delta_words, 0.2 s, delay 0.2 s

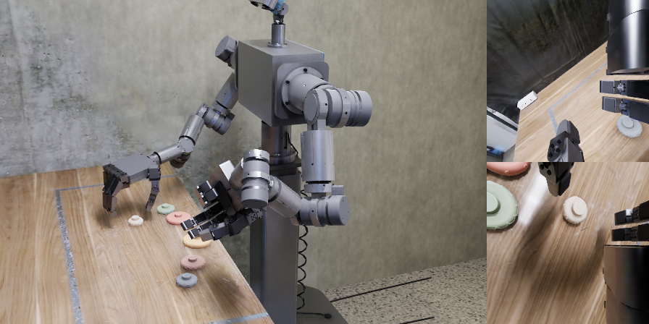R -374 816 1801, 4 100 -2, 100 -4 -3, 96, tips -104 -28 156, -163 -130 150, -139 -149 151, -51 -80 42, -35 -101 41. L -116 673 1336, -77 36 -53, -56 4 83, 66, tips -107 46 148, -132 115 147, -110 135 150, -47 84 40, -29 104 39. Base. Head 0 60. Camera 878, 0 34 94, 100 0 0

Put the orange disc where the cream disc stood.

R left 1 up 34 near 1 tipnear 1 tipright 1 open 10t501506502i491492497m490491498r500500499l500500500 L right 0 close 3t500500500i500500500m500500500r500500499l500500500 B500500500
